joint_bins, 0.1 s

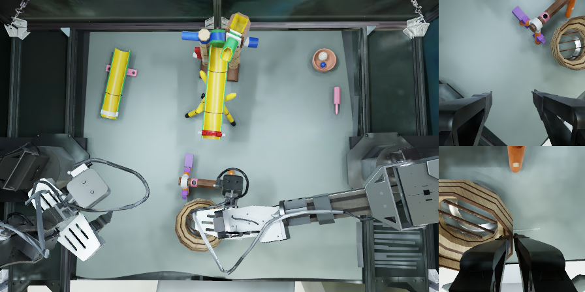R joints 12 22 -1 13 63 104, -154 -20 78, -22 4 -97, -11 -99 -1, 3. L joints -28 -27 20 13 88 -71, -71 237 263, 13 -23 -96, -73 -68 6, 42. Camera 3 -2 854, 7 0 -100, 0 -100 0

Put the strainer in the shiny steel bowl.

128 128 128 128 128 128 0 128 128 128 128 128 128 177
